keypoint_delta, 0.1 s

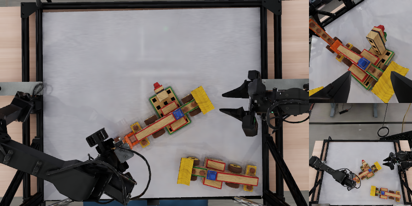R 202 639 3, -83 56 -1, 28 42 87, 45. L -116 719 -152, 21 97 12, -50 0 86, 31. Camera 858, 0 100 0, 100 0 0

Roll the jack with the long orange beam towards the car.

R500500500499498496501502504 L476501486516499473484499527
